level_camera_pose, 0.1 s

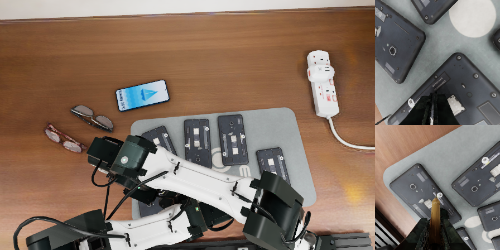R -93 772 129, 1 100 0, 39 0 92, 10. L -33 861 120, -18 86 48, 73 44 -53, 0. Camera 886, -1 94 34, 100 1 0
R477693282501600500539500592010 L492715280482586548573544447000

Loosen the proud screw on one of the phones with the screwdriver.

R477693282502600500539500592000 L492716280482587547573544447000
